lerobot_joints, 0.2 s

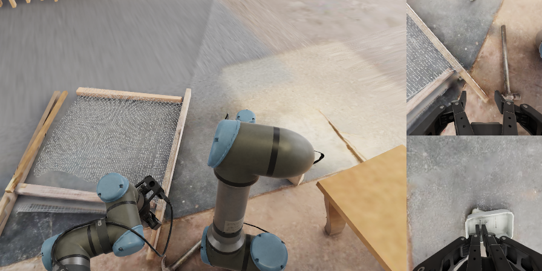R joints 56 -77 127 -140 -92 -124, 442 -392 26, 0 0 -100, 100 0 0, 8. L joints -92 -55 -138 -71 78 67, 259 50 192, 9 -25 -96, -94 -35 0, 60. Camera -186 41 1107, 60 -24 -76, -37 -93 0
{"right_j1.pos": 56.2, "right_j2.pos": -77.3, "right_j3.pos": 127.3, "right_j4.pos": -140.3, "right_j5.pos": -91.6, "right_j6.pos": -123.9, "right_grip.pos": 9, "left_j1.pos": -91.6, "left_j2.pos": -54.9, "left_j3.pos": -138.0, "left_j4.pos": -70.9, "left_j5.pos": 77.7, "left_j6.pos": 67.3, "left_grip.pos": 68}

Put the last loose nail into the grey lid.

{"right_j1.pos": 56.5, "right_j2.pos": -80.0, "right_j3.pos": 125.6, "right_j4.pos": -135.8, "right_j5.pos": -91.6, "right_j6.pos": -124.1, "right_grip.pos": 9, "left_j1.pos": -91.6, "left_j2.pos": -54.9, "left_j3.pos": -138.0, "left_j4.pos": -70.9, "left_j5.pos": 77.7, "left_j6.pos": 67.3, "left_grip.pos": 69}
